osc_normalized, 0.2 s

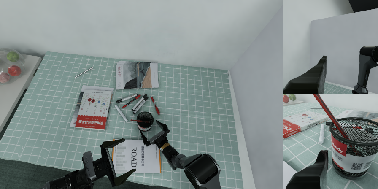R 341 -26 66, 74 62 -24, 64 -77 0, 99. L 142 55 355, 44 -80 41, -88 -48 0, 99. Camera 59 8 962, 47 3 -88, 11 -99 2

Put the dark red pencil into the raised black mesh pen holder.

[-0.088, -0.076, 0.073, -0.003, 0.004, 0.000, -1.00, 0.000, 0.000, 0.000, 0.000, 0.000, 0.000, -1.00]
